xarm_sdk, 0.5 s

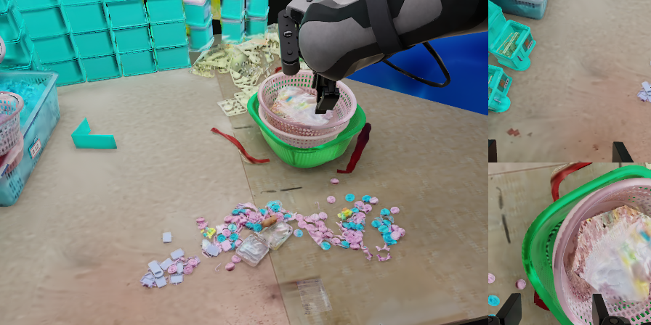R 671 -245 234, 28 -6 -96, 94 -20 29, 59. L 346 352 382, 45 0 -90, -3 -100 -1, 88. Camera 60 45 712, 69 -15 -71, -22 -98 0
right.set_servo_cartesian([670.7, -245.1, 234.5, 163.2, 0.0, 78.2])
right.set_gripper_position(565)
left.set_servo_cartesian([346.3, 352.5, 382.2, -179.3, -26.5, -2.2])
left.set_gripper_position(850)

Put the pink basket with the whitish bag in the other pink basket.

right.set_servo_cartesian([671.5, -246.9, 269.1, 162.9, -0.1, 78.3])
right.set_gripper_position(846)
